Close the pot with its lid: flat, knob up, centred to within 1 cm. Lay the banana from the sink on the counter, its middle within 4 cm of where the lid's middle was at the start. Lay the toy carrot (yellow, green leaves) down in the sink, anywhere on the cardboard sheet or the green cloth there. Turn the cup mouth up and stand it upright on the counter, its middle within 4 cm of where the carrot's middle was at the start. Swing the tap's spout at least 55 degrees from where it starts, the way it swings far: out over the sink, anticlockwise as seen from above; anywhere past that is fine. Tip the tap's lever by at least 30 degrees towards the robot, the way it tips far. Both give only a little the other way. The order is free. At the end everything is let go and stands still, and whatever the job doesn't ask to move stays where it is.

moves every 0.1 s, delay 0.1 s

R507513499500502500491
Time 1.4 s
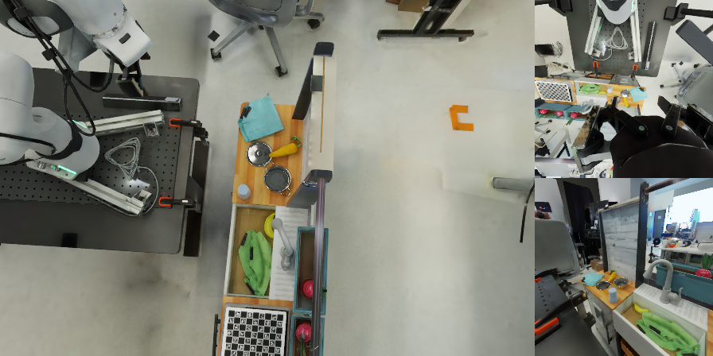C578 R431693350504600498497502600089e309622334

R515526499501503500491
R522538498501505500494
R519533499501505500500
R520534499501505500491
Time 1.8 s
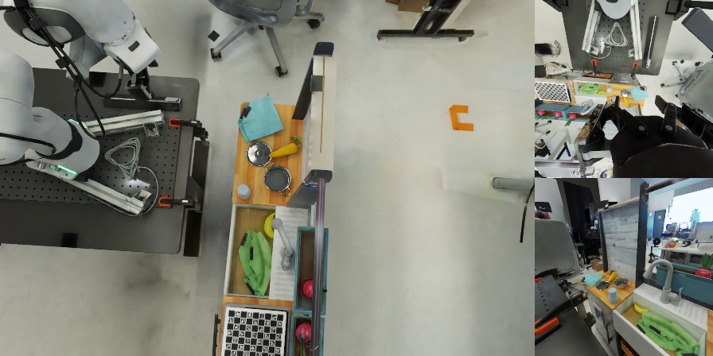C578 R434700350505600499499501600081e313620334

R522535499501506500491
R524538499501506500492
R519531500501506500500
R520533500501506500491
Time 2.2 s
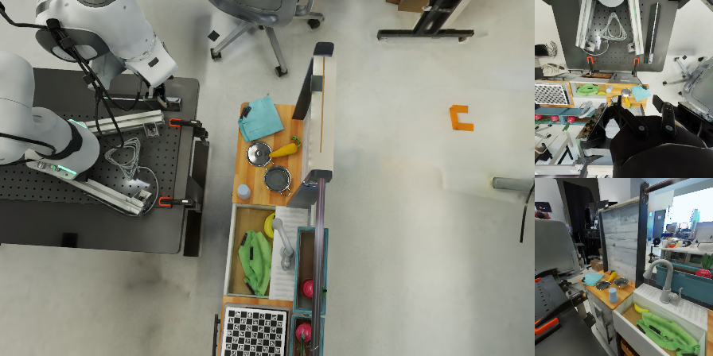C578 R440710349505600499503501600071e321616335

R522535500501506500491
R525539500501506500494
R520532501501505500500
R521534501501506500492
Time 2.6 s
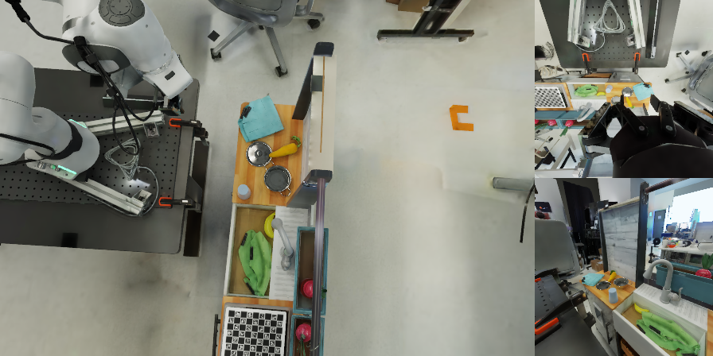C578 R446720349505600500507500600062e331612336

R522535501501506500492
R524539500501507500493
R520532500501505500500
R521534500501505500494
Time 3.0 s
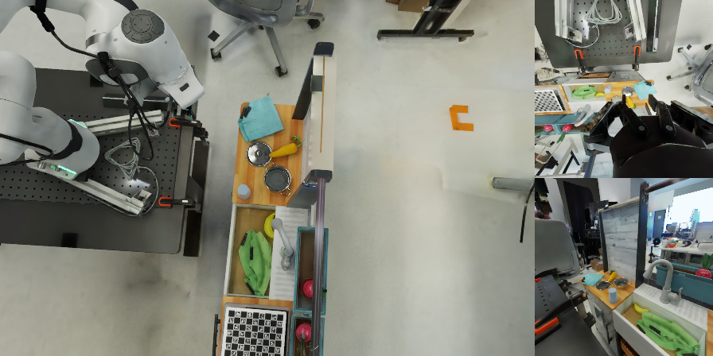C578 R452731348506600501512499599054e343610336

R523535500501506500494
R527538500500506500500
R523531500500505500500
R525533499499504500495
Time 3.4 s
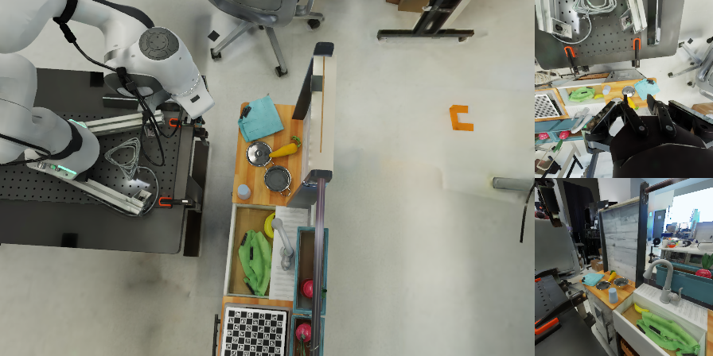C578 R456742348506600502517497599048e355609336

R527535499499505500495
R529540499499505500500
R524533500500504500500
R525535500500504500500
